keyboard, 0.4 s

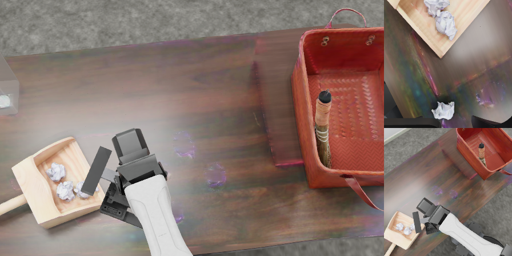R -95 975 236, -28 96 8, 32 1 95, 74. Camera 1050, 0 92 39, 100 0 0

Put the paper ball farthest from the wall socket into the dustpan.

> d9 s5 e2 l1 x1
